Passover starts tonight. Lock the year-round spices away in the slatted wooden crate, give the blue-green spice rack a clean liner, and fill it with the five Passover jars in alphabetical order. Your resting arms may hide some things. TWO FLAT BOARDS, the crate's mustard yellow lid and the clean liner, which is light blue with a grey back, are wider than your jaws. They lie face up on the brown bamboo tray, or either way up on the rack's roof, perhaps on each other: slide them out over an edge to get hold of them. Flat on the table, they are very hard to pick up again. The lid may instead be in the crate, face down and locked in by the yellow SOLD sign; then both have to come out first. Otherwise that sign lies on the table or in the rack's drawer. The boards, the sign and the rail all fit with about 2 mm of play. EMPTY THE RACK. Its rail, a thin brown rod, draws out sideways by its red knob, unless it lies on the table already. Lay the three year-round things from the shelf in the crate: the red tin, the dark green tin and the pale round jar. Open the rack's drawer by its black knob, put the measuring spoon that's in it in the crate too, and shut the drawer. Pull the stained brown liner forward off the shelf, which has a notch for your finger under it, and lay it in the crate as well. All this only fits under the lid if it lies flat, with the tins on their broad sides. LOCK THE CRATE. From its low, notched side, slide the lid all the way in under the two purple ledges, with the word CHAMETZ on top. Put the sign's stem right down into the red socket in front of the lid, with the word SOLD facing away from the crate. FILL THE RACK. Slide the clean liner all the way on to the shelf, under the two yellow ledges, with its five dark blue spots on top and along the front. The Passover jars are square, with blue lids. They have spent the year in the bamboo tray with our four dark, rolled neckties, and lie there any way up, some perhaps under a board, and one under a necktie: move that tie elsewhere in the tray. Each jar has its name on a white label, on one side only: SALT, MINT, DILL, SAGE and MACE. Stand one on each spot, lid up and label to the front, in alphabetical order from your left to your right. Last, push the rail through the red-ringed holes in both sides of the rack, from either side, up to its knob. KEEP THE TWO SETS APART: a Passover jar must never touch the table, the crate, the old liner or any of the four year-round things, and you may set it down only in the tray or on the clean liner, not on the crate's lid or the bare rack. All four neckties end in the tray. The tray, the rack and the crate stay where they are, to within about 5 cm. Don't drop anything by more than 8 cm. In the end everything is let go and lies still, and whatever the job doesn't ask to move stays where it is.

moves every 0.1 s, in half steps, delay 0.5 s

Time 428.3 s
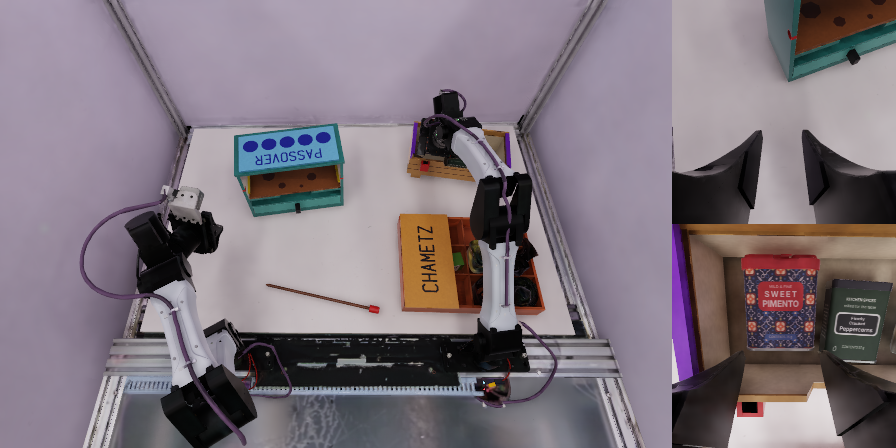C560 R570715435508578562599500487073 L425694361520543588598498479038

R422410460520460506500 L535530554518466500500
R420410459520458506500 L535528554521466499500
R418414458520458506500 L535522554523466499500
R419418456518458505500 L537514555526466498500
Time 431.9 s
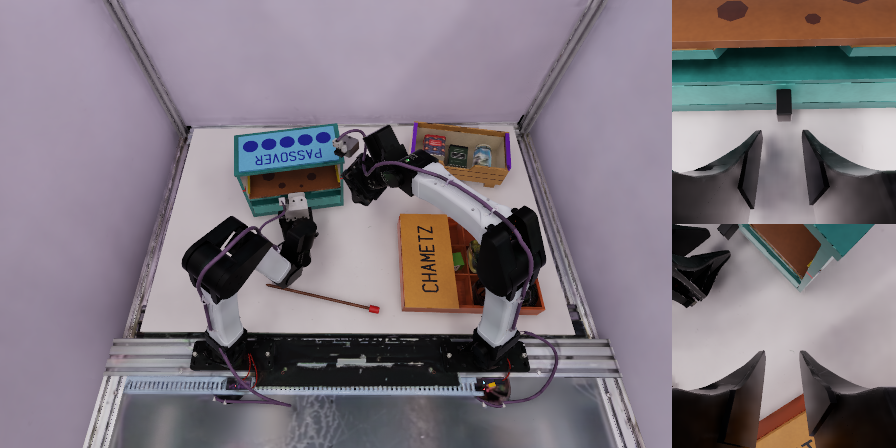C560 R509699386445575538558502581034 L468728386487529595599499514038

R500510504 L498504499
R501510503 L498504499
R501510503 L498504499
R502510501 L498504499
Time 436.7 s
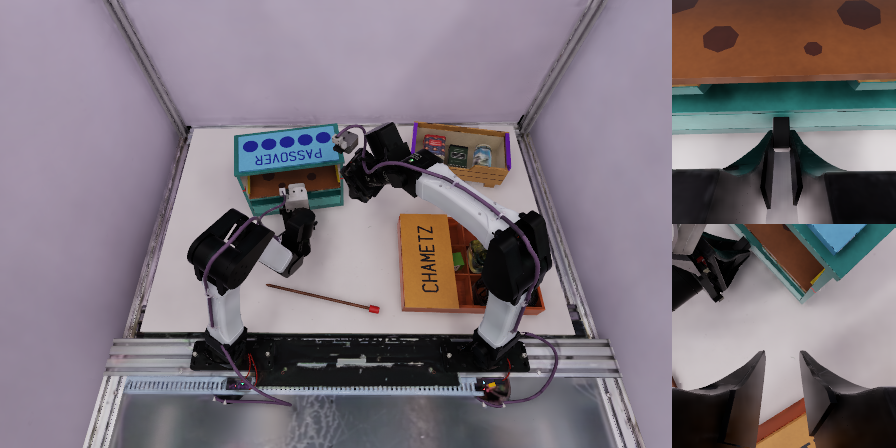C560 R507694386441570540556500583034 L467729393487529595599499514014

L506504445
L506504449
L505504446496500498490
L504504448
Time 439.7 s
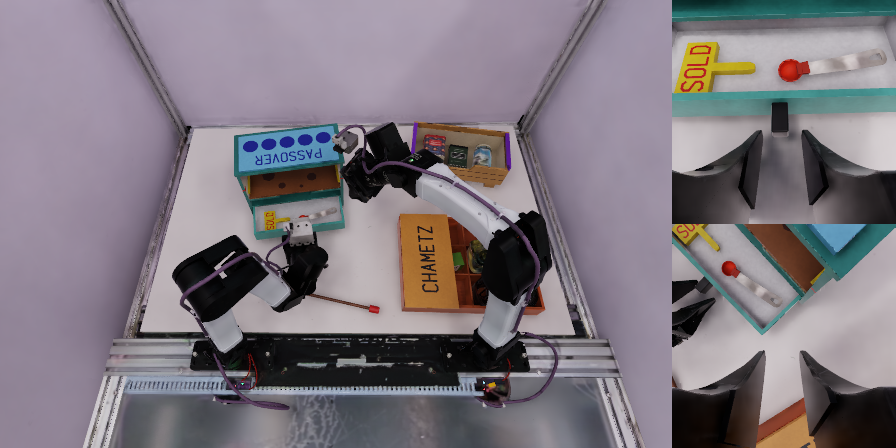C560 R507694386441570540556500583034 L471730369487530594599499514037

R453532500509466487500 L473442479483512507500
R443528502514458487500 L453456473472520510500
R436524503516452486500 L435474469460530513500
R434524502516450486500 L428496461451538515500
R432526501516448486500 L434518450442548520488
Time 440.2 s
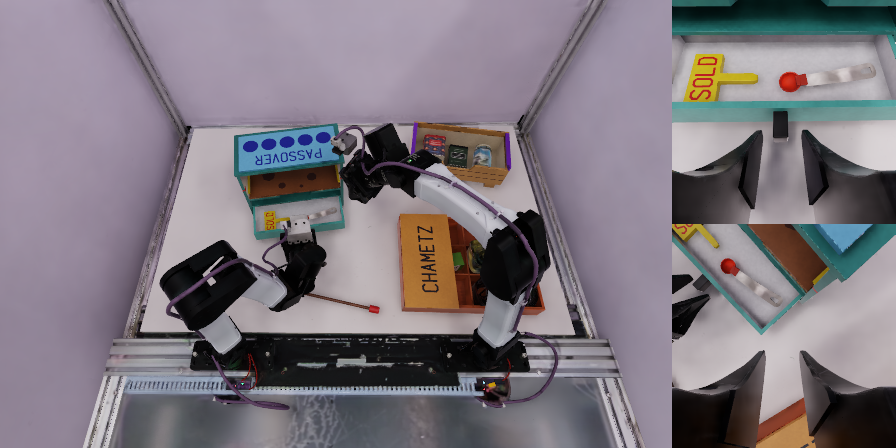C560 R506697385442572537553499585034 L471722368488528595599496514037

R436528498515448485500 L441528445438554520488
R437530496513446484500 L449522442438560515491
R439528496513448484500 L459510445443560511500
R455518495510460489500 L486508452454554506500
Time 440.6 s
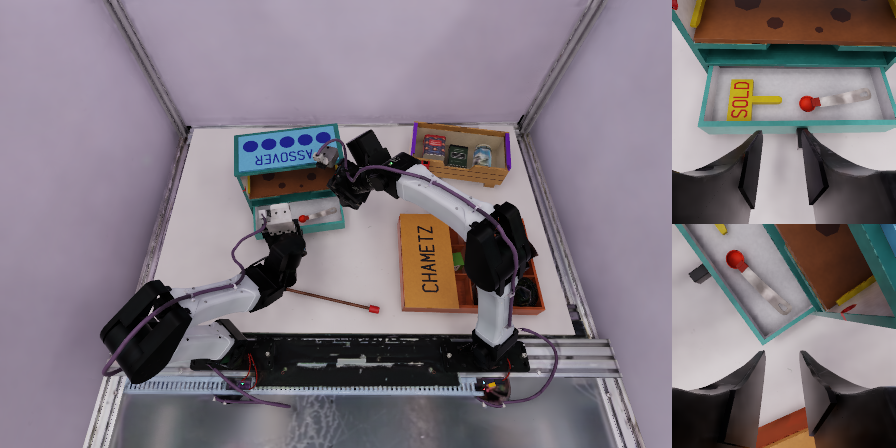C560 R498704386442576530536491593034 L460709367491532594599494512037

R462516491507464490500 L499506454459554501500
R469510491506468492500 L505504460464550499500
R464506495505468494500 L495494466470544498500
R467510494505472496500 L496490473475538496500
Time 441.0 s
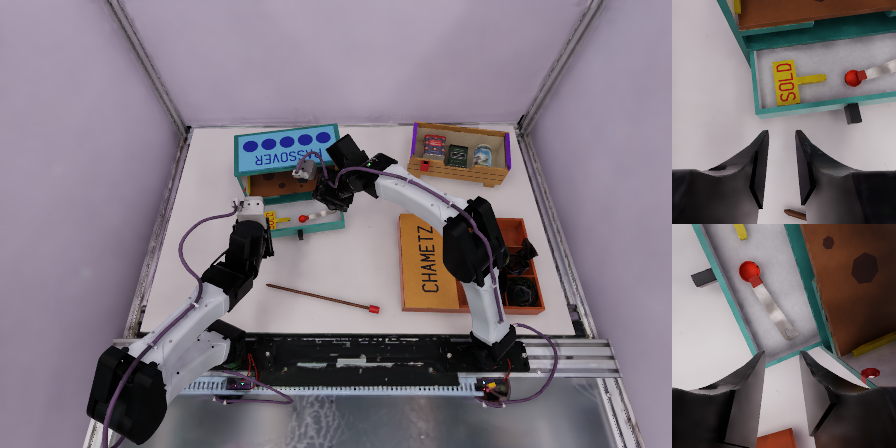C560 R489711386443579522513482598034 L444710362498553585600502500026

R476506490502478496500 L511494479480534494500
R479506489499480497500 L522496484488528494500
R478502491499480497500 L527494491492522494500
R473500495501480498500 L524490497497518494500
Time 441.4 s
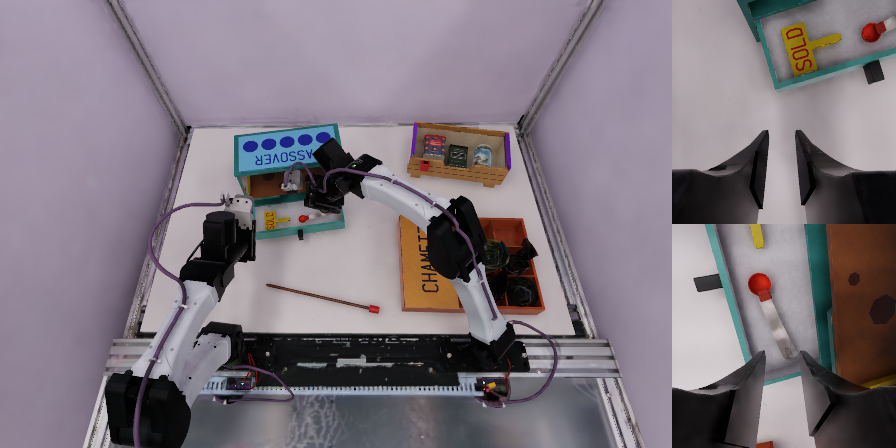C560 R484714386445582518499478598034 L438710357508566575599503486026

R473506491501480498500 L521488502499514493500
R475508487499480497500 L521486504499512493500
R477508488499480497500 L518488505499510493500
R480502492500484500500 L512492502500506496500
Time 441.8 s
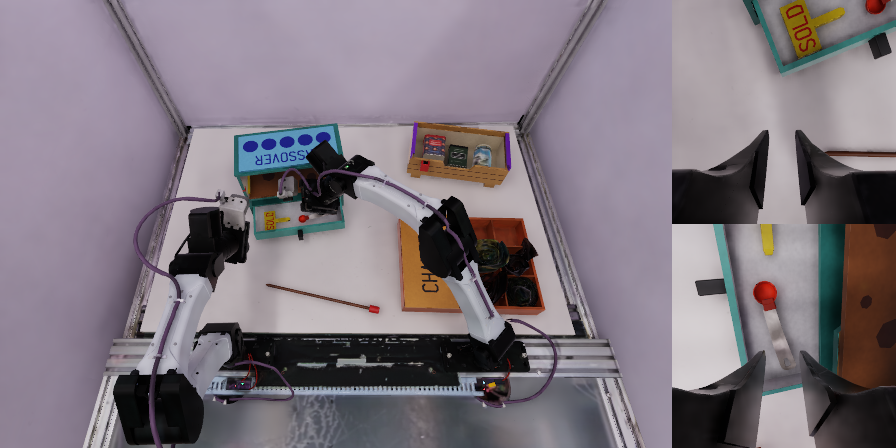C560 R482716386447583515490477597034 L437711354514572568597502477026

R485498490498488499500 L507498499
R489496490497490501500 L504502497
R489494490496492503500
R491496491496492503500
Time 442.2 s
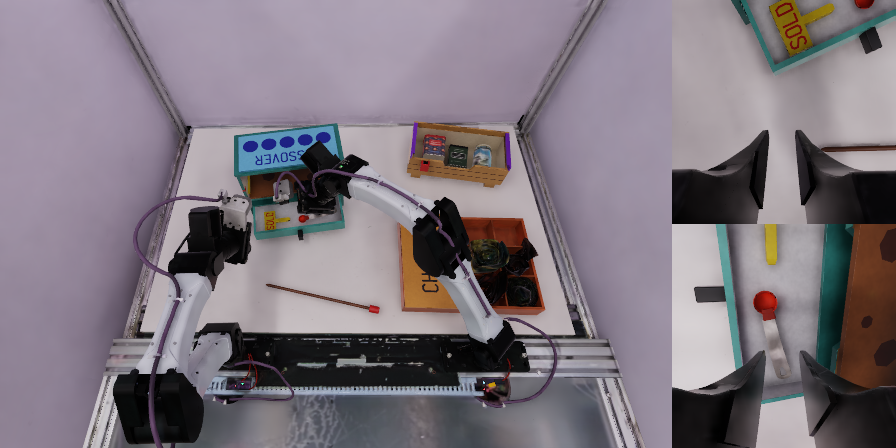C560 R479718386448584513483475595034 L438709354518572567596501473026

R491496491496494503500
R491496491496494503500
R492496494
R496498495
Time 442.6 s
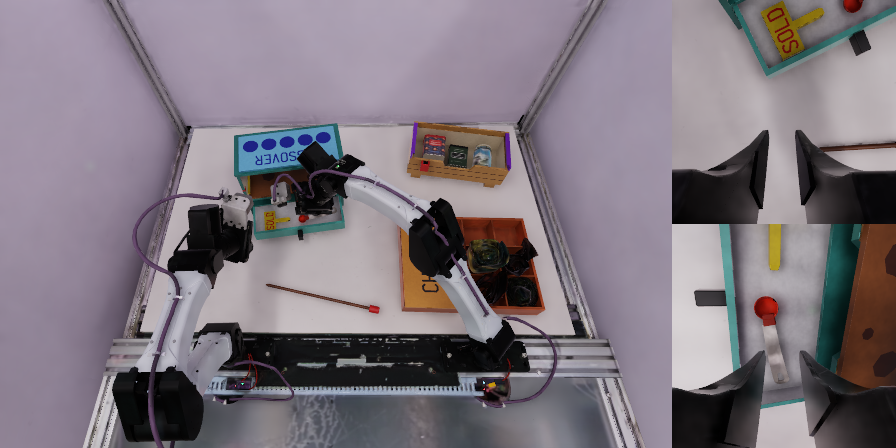C560 R479719386448585512480475595034 L439709354520572567596499472026

hold
hold
hold
hold
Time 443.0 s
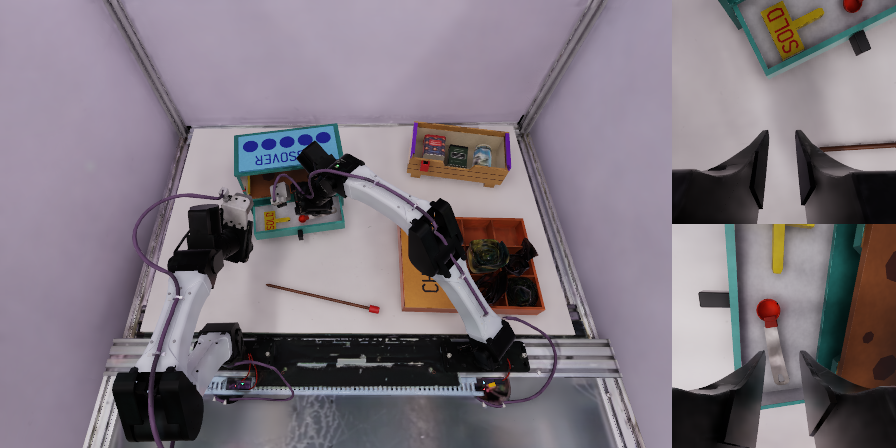C560 R478718385447585509478476595034 L439709354520572567596499472026

hold
R498516499
R498526499
R496536498503498499500
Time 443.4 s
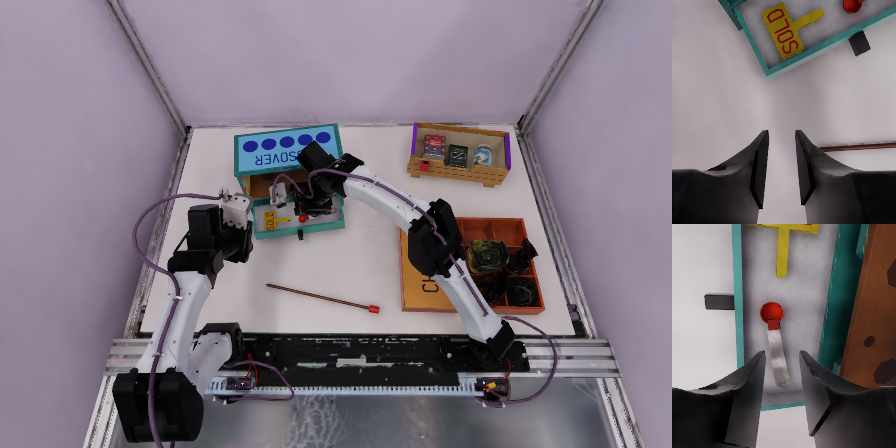C560 R477718385447584508478477595034 L439709354520571567596499472026

R497540496
R496530500
R494522503
R494516508504500505500
R495518509
R497524505
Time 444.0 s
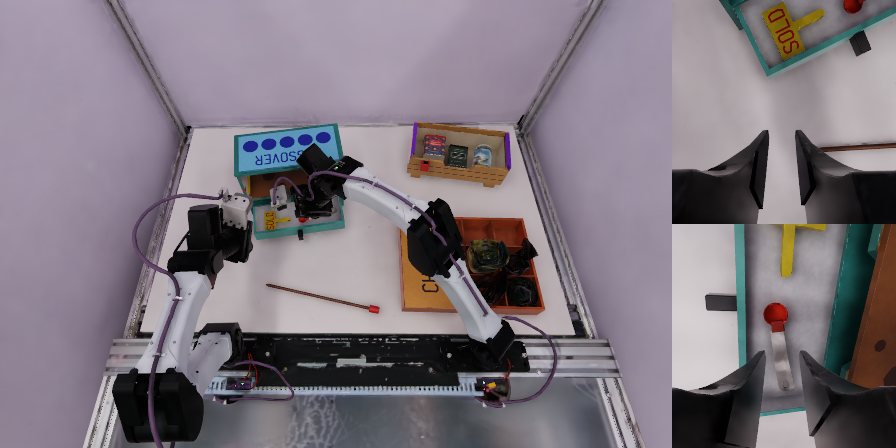C560 R478722384448585507477478595034 L439709354520571567596500472026

R498522504
R498518504
R498512504
R498510504
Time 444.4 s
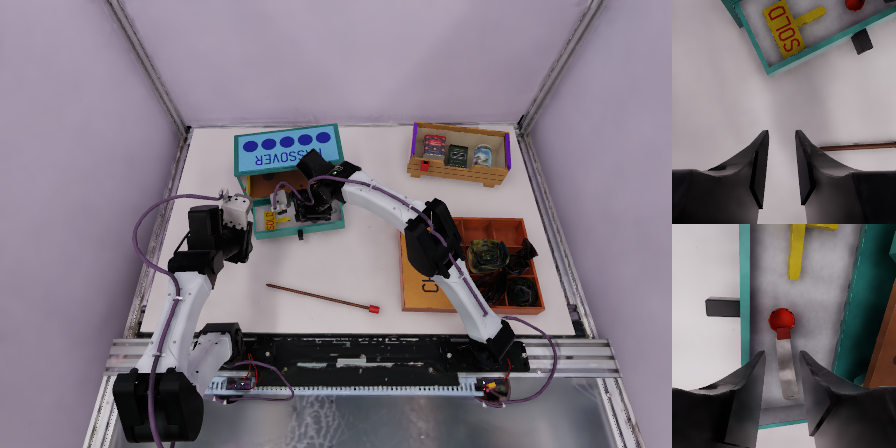C560 R477725384448585507476477594034 L439709354520572567596500472026

R501508503
R501510503
R502506501502500501466
R502504501502500501466
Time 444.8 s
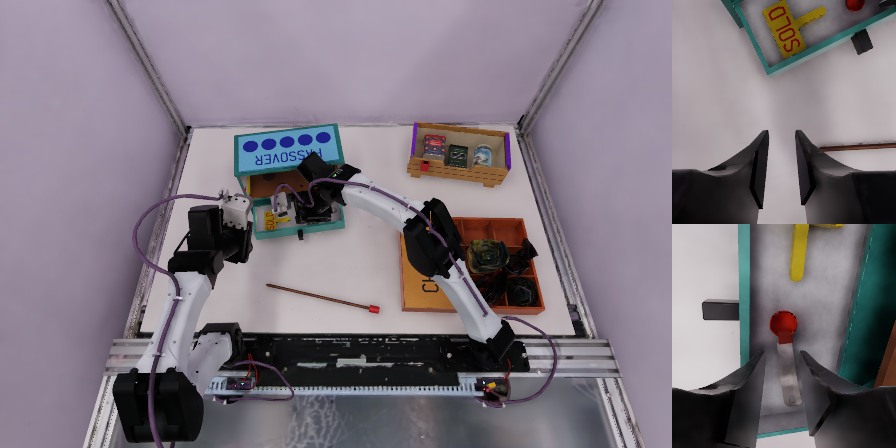C560 R477726384447585507476477594034 L439709354520572567596500472026

R502502501501500498478
R503498499501500498487
R503500499501502498487
R504500500501502498487
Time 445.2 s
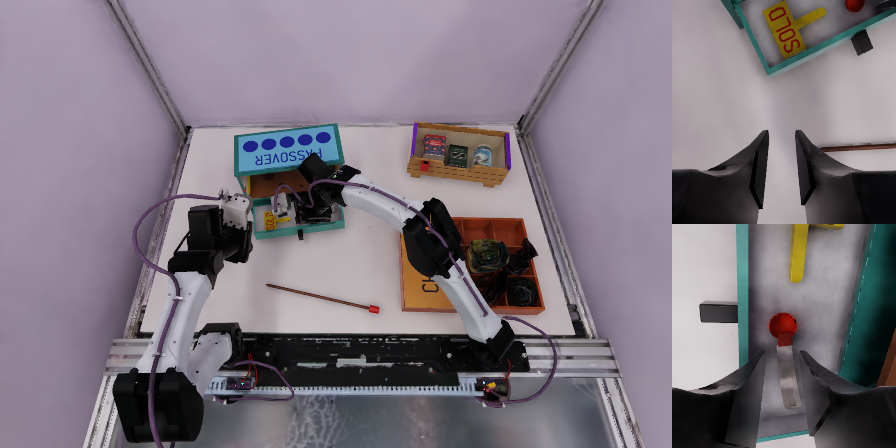C560 R477727384447584508476476594023 L439709354520571567596500472025

R504498502
R504500500
R504498500
R504500500
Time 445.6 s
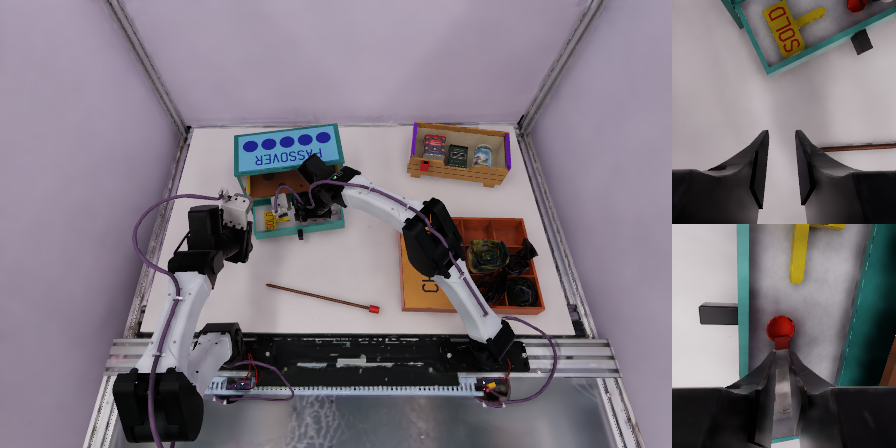C560 R477728384446584508476476594014 L439709354520571567596500472025

R504500502
R504500500
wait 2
R504486500
R504472500
R504448500
R507424499
R525412504501510503490
R544414507502518505490
R575434503499528506490 L506492510496512507500
R592436509502536510490 L514486521495524513500
R589440519503538508490 L516482522494526515500
R585440540507542513490 L517472529499530520500
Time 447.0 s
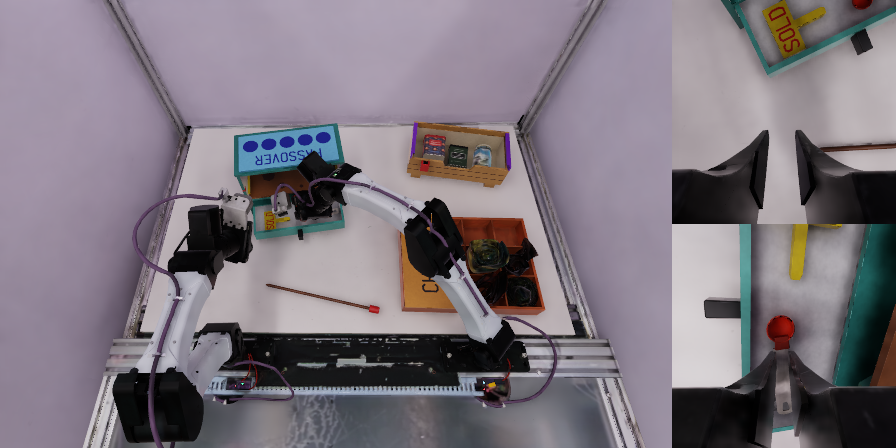C560 R477723384447584508476476594013 L439709354520571567596500472025

R572440544511542517490 L514470525500532522500
R573448533511540517490 L512472524499532524500
R578444536511542517490 L511480526496534525500
R577436547515544519490 L509486525496534525500
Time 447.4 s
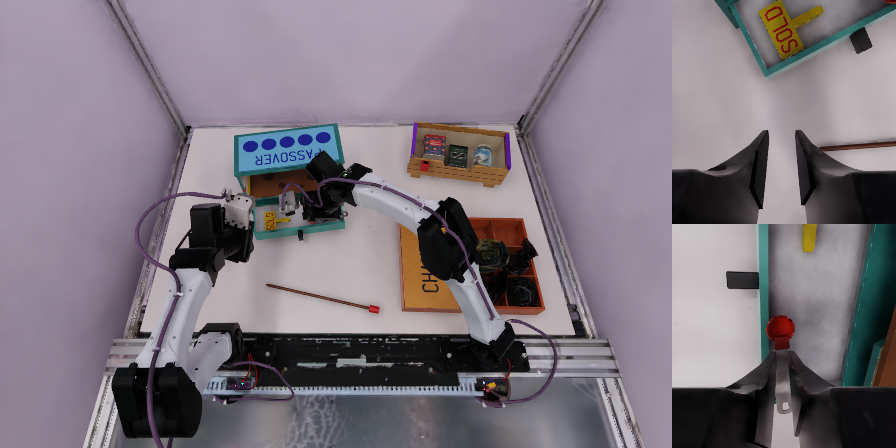C560 R489721380450586510486481597013 L441710356522574563594501467025

R575438550515544519490 L509490522496532525500
R579442552513544518490 L510490523496534525500
R581446553511544517490 L510490523496534525500
R579448552511542517490 L511490526496534525500
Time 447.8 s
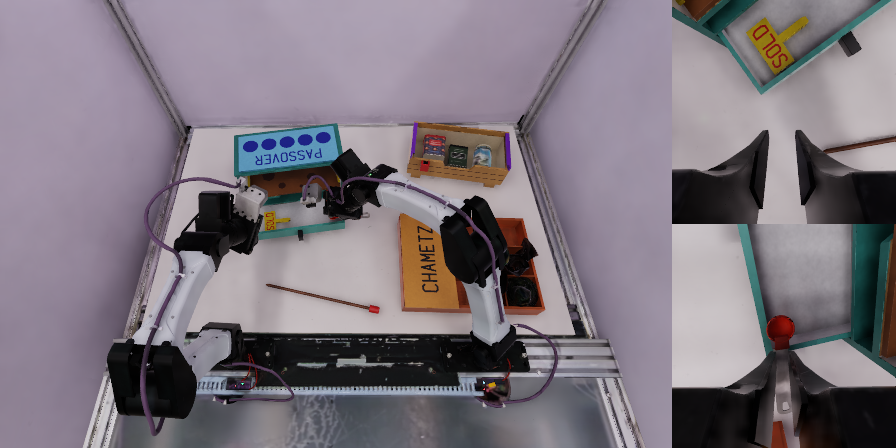C560 R502720381451585518503481598013 L443707360524576560588508454025

R582448554511542517490 L509492527496534525500
R583448557512542515490 L509496525495534527500
R583448561512542515490 L509496525495534527500
R584448564512542515490 L510498523496534525500
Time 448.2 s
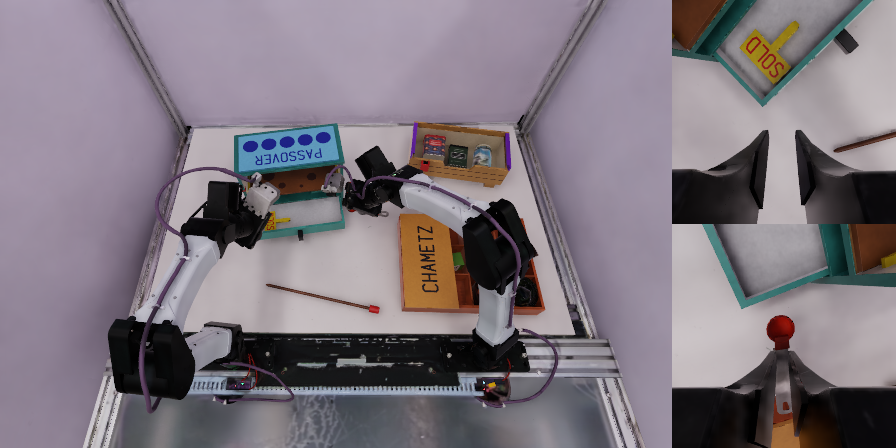C560 R515717386452583529522479595013 L446708363525580554579515441025

R583450566512540515490 L510498523494534524500
R583452566511540513490 L509500522494532524500
R560452554512530511490 L506496519496526521500
R559452555512530511490 L505500516496526521500
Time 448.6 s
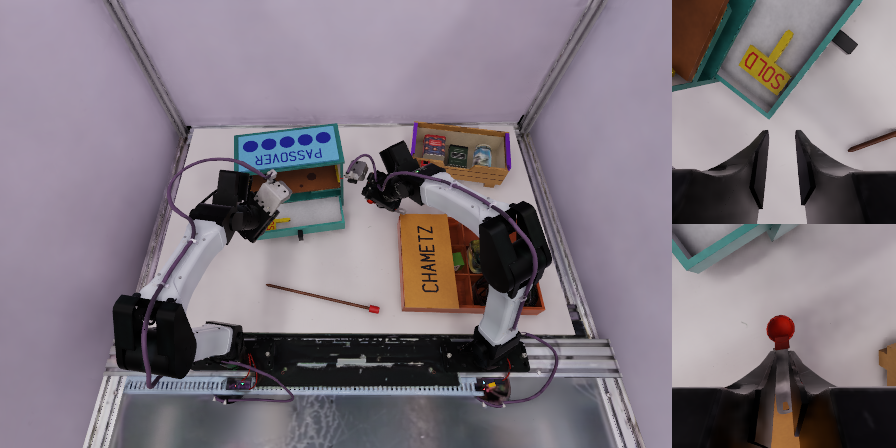C560 R528716391456581539541480589013 L448708367525584549568521430025

R560450563512530511490 L505500516496526521500
R572446573514534512490 L509502522495530522500
R561446570515530510490 L508500520495526518500
R561450574515530510490 L507502517494526520500
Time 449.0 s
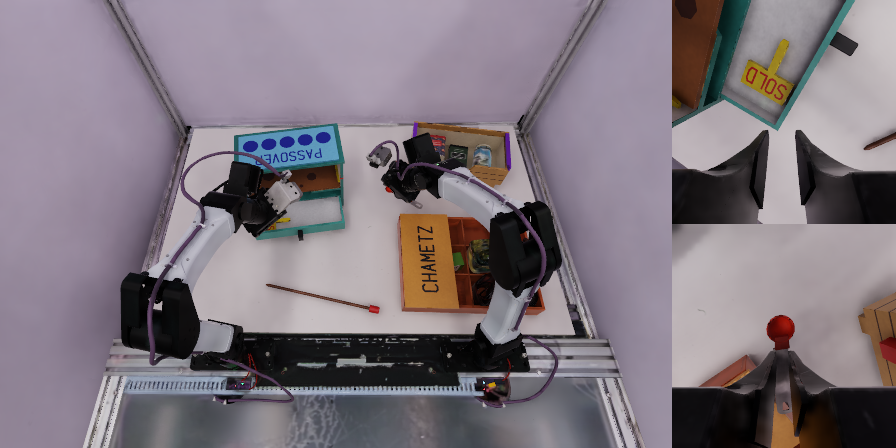C560 R541715398461580546557481580013 L450710370523587544555525421025

R559458578511530510490 L507504517494528520500
R569462585511532510490 L510506521493530521500
R560468576509528509490 L509504518495526518500
R563474569507530508490 L507508517494526520500
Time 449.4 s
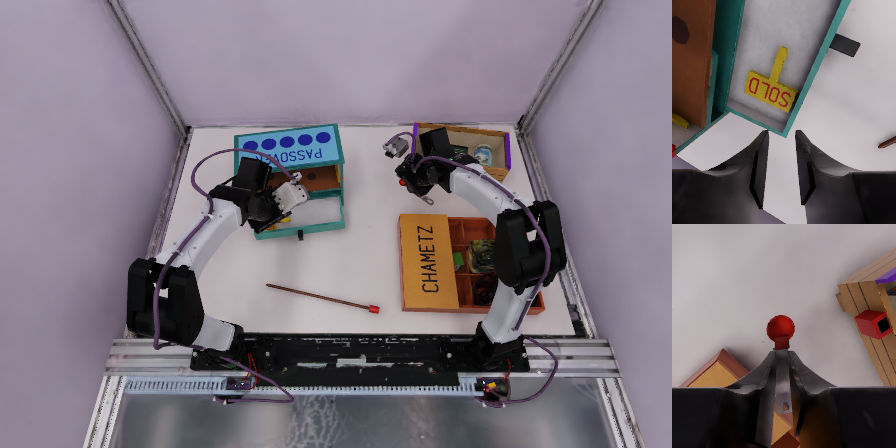C560 R550713403465578552567482572013 L452711373521589540544528415025

R563472571505530507490 L507510517494528520500
R570468581507532508490 L511514522493530521500
R563472569505528507490 L507512517494526520500
R567476562503528506490 L507516517494526520500
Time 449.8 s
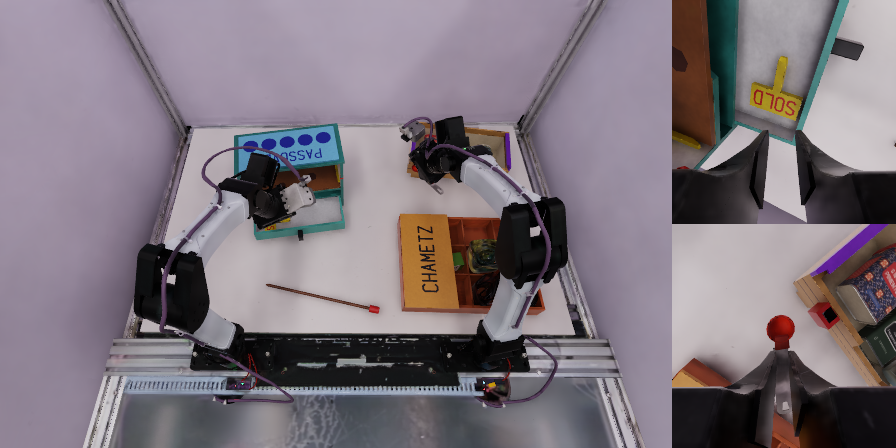C560 R559710412470575558576482563013 L453713376519591536533529410025

R567480562501528507490 L506516519493528521500
R573476572503532508490 L510522523493530521500
R564478560502528505490 L509518518494526520500
R568482556502528505490 L503508508495518513500
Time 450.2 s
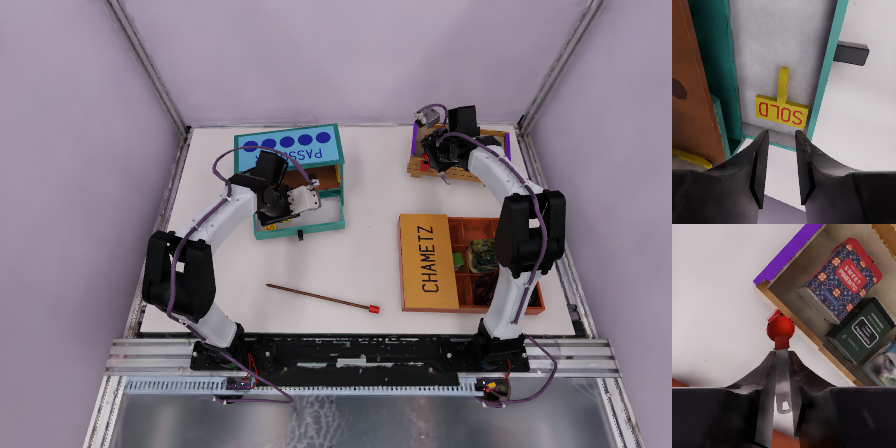C560 R567708422475573563583483553013 L455716379516593532520529406025

R567480557501528507490 L499494506498512508500
R567478562501528507490 L499490506499508506500
R570486561501530507490 L499490506499506506500
R569496549497528505490 L499490506498506504500
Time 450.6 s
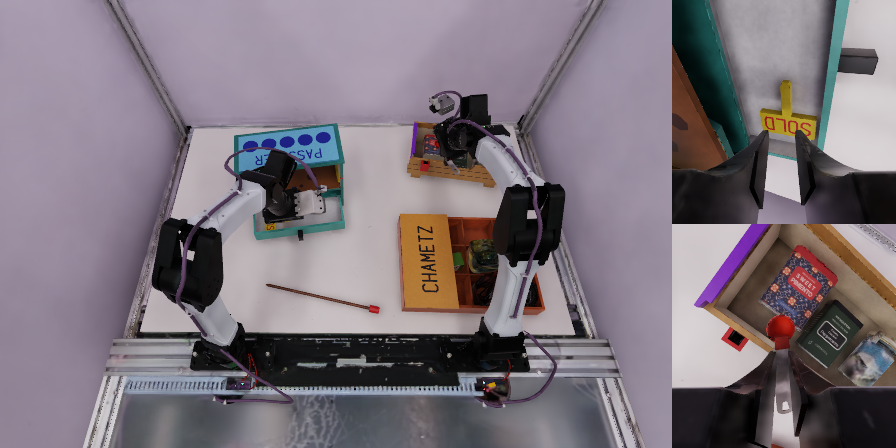C560 R575707430480572566589485543013 L456721381512595528508528404025

R549518532493522505490 L499492502498504504500
R533532519491516504490 L497500496496504503500
R522542505488512505490 L497506492
R517536502489508503490 L498506495
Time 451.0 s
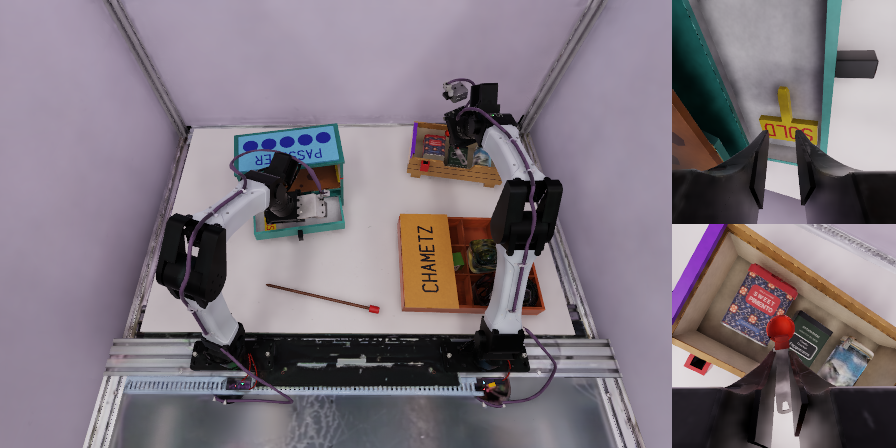C560 R583705439485571569593487533013 L456721382510595528504528404025

R517524506494508503490 L499502497
R518508509497508501490
R519500512499508502490
R518498514502506501490
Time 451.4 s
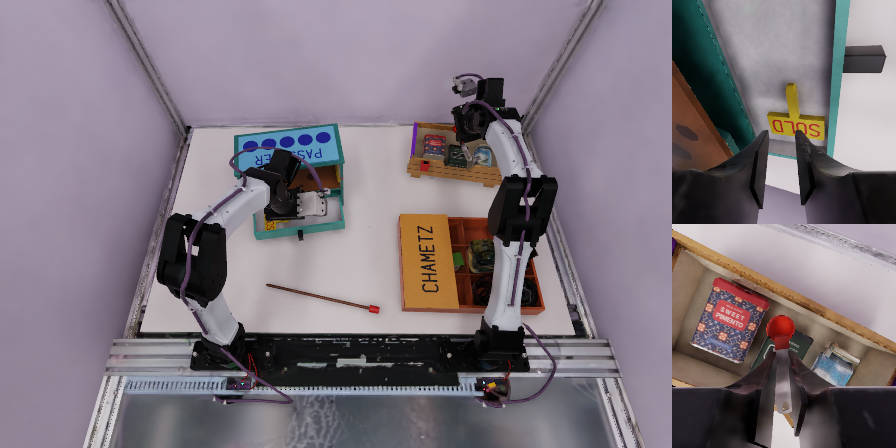C560 R587711442489574566596490528013 L456720382510596528501528404025

R519502512501506503490
R518508509499506502490
R518510509499506502490
R518510509499506502490
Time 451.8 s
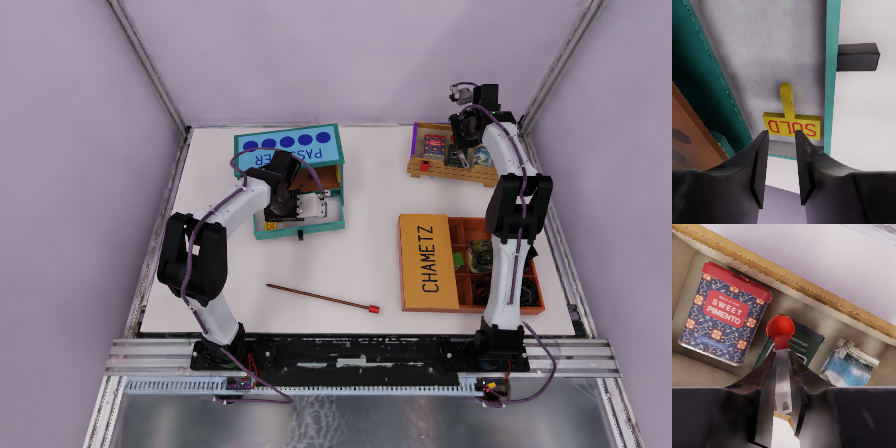C560 R587716442488577562596492528013 L456720382509596527501527404025

R518504509499506502490
R518496509502506501490
R519492512502506501490
R520490510502508501490
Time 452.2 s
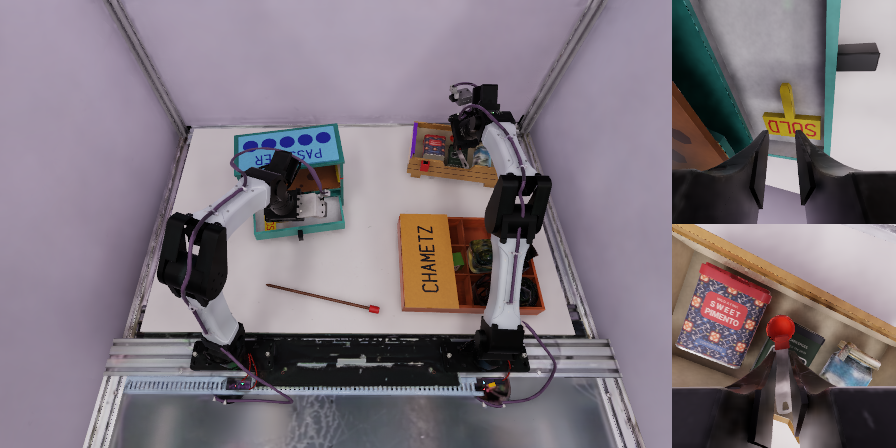C560 R587718442488578561596492528013 L456720382509596527501527404025

R519490512502506501490
R518490509504506502514
R516490508504506502512
R512494504502504501511
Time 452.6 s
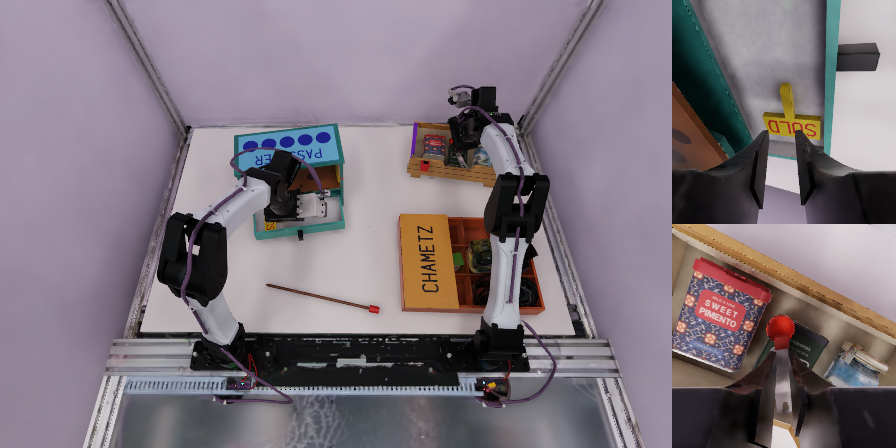C560 R587720442488579560596493528013 L456720382509596527501527404025

R504494505
R498494504
R496498503
R496504498
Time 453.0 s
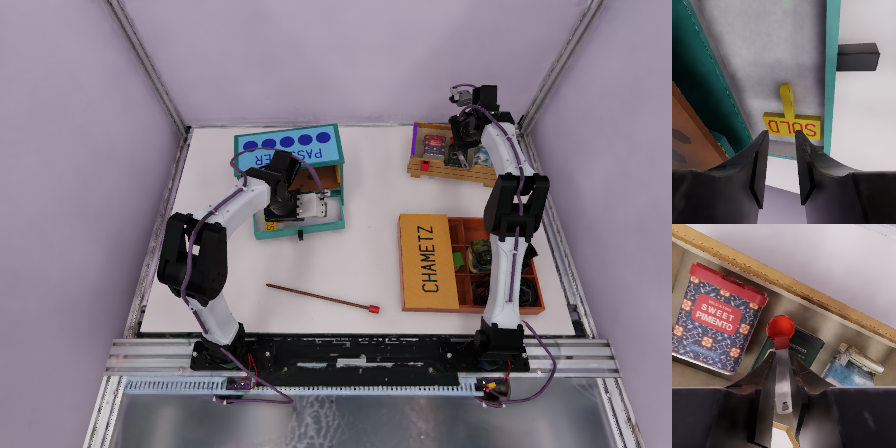C560 R589719443489579561596493526024 L456720382509596527501527404025

R496504498
R496504498
R496504498
R496504498
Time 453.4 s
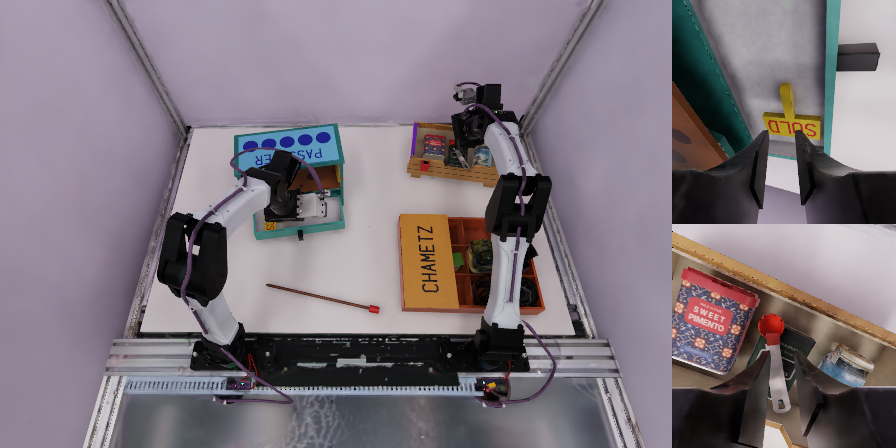C560 R590718443490578562597493525025 L456720382509596527501527404025

R496504498
R496504498
R496504498
R496504498
R498504499
R498504499
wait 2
L500514500
L502524501
L503534499
L499542493
L497542487
L497542487494500503500
L499544488494500503500
L497548487492500503500
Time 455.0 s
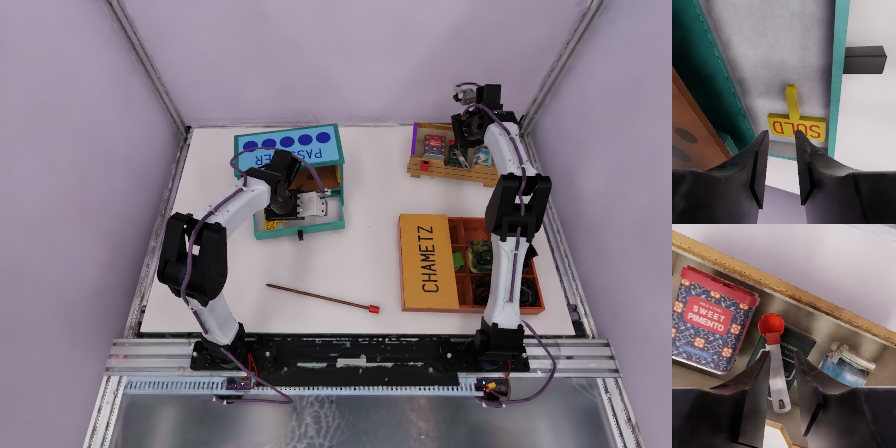C560 R590718443490578562597493525025 L457720384510595530501530405025

L497552485491500504500
L497548485491500504500
L497544485491500504500
L497538485492500503500
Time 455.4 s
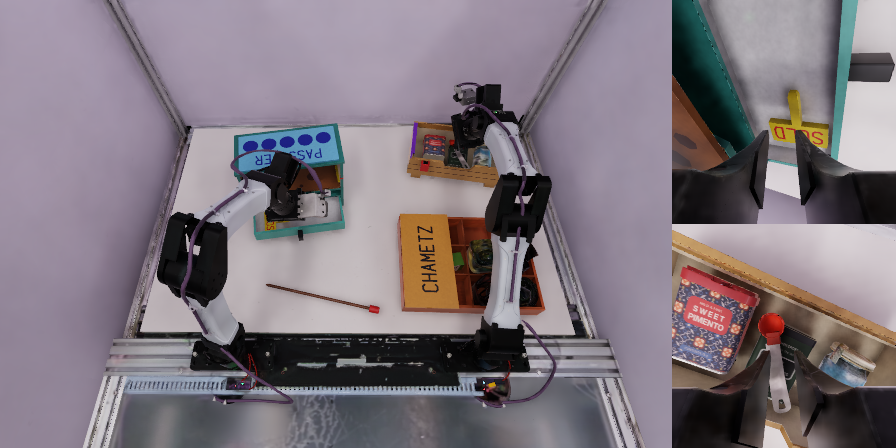C560 R590718443490578562597493525025 L457722384511594531501531405025

L497536485492500503500
L496536482491500504500
L496534482489500503500
L496534482489500503474
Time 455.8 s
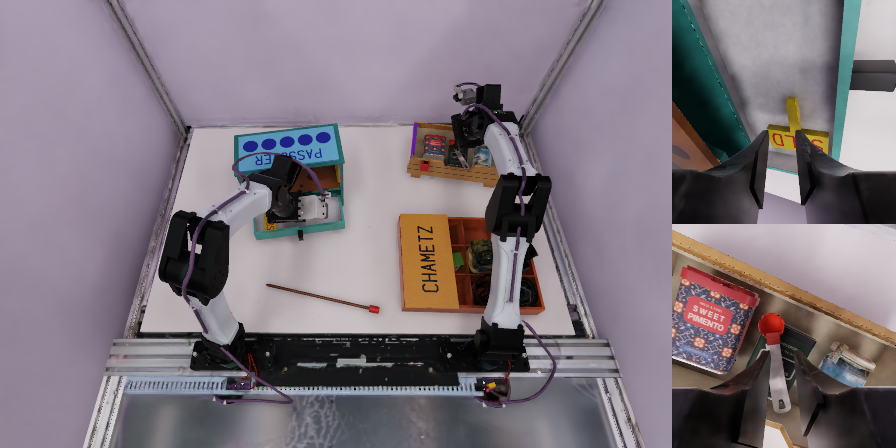C560 R590718443490578562597493525025 L457724384511594531501531405025

L496530482491500504474
L497520487494500503484
L498512490
L498512490
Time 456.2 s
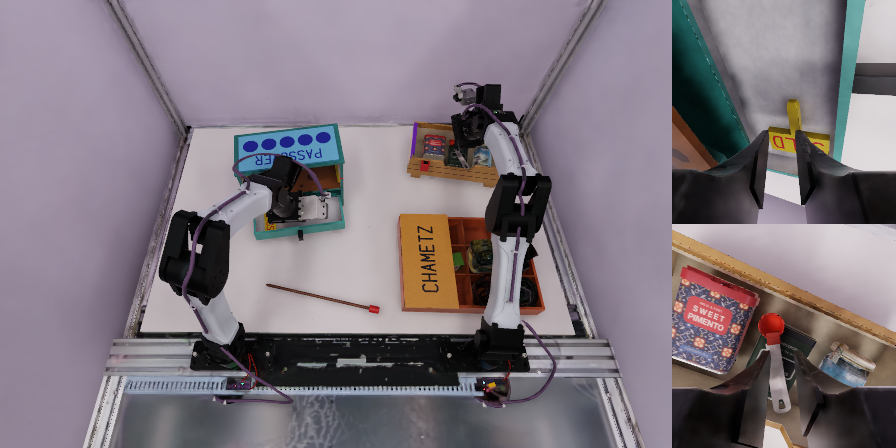C560 R590718443490578562597493525025 L457725384511594531501531405025

L499512488
L498512490
L498512490
L498512490
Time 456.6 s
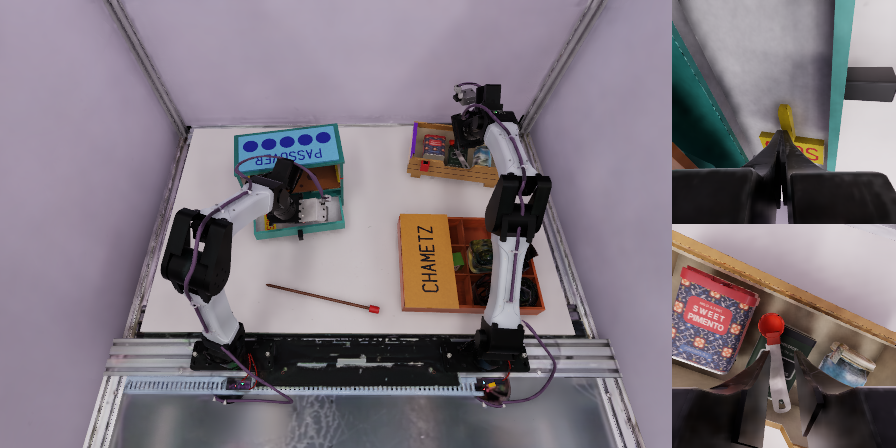C560 R590718443490578562597493525025 L457727383510595530501530405000

L499512488
L499512488
L498512490
L499512488
L499512488494500499500
L497506487494500499500
L498498486494500499500
L498492486494500499500
L499486484494500499500
L499486484494500499534
L499486484494500499534
L499488484494500499529
L499496477491500500500
L497496476489500499500
L497496476489500499500
L497496476488500501500
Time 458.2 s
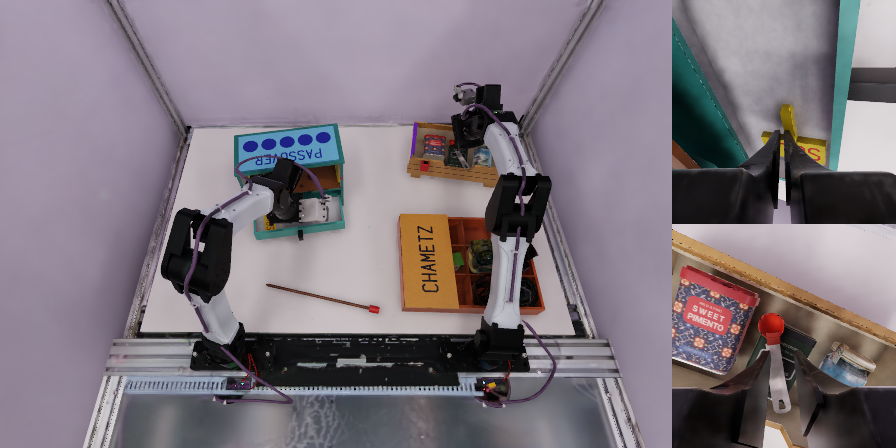C560 R590718443490578562597493525025 L457726385510594532501532405031

L499502477489500499500
L498508478489500499500
L499510477489500499500
L497518476488500501500
L497524476488500501500
L497526476488500501500
L497526476488500501500
L498526474488500501500
L496526473488500501500
L497526471487500500500
L497526471487500500500
L498526470485502499500
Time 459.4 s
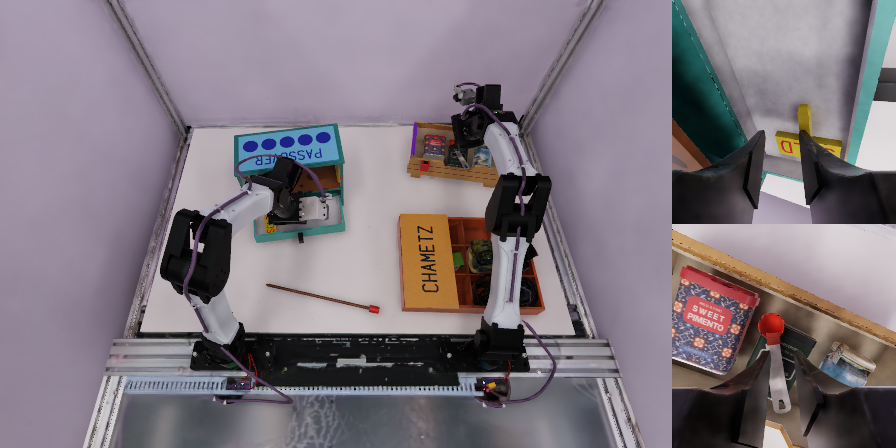C560 R590718443490578562597493525025 L457726385510594533501533406033

L498526470485502499500
L498526470485502499500
L497516471487500500500
L496504473487500500500
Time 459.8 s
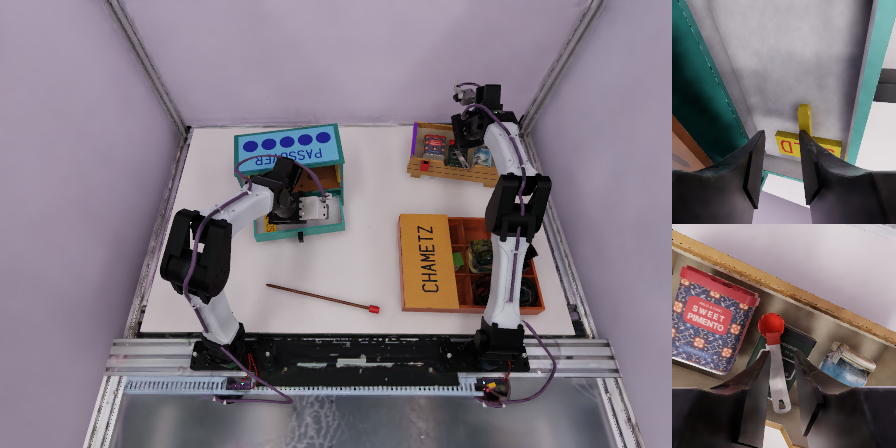C560 R590718443490578562597493525025 L457726385510594534501534406033

L496496473485502499500
L496486473485500499500
L498486470487500500500
L500486466489500499500
L501486471492500498500
L503486472492500498500
L502486474492500498500
L502482483
L501480489
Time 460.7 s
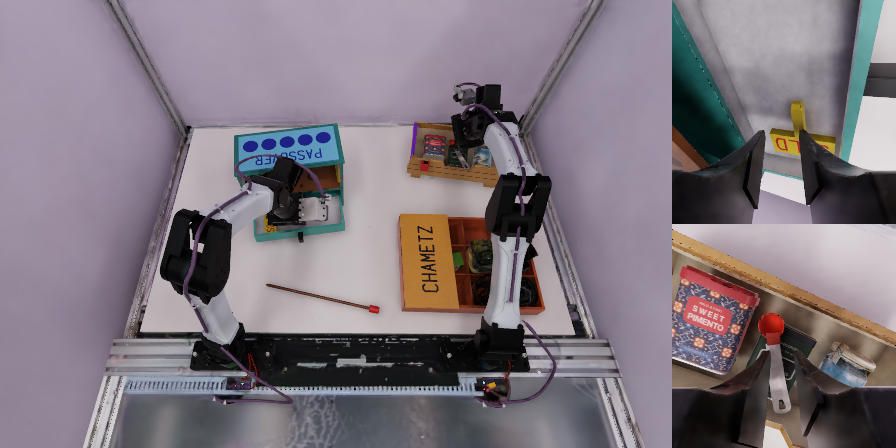C560 R590718443490578562597493525025 L456726384509595531501531405033

L504480493
L504478497
L504478502505500496500
L503480506506500497500
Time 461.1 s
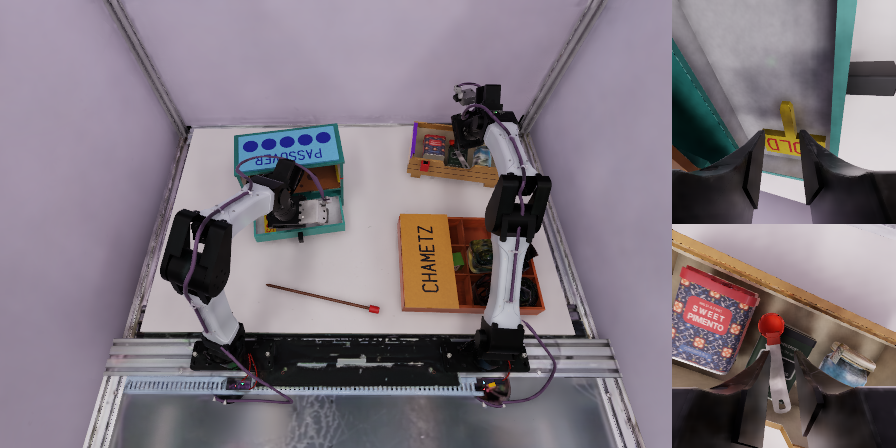C560 R590718443490578562597493525025 L456726381508596527500527404033

L503488508
L502496505
L502500505
L502500505
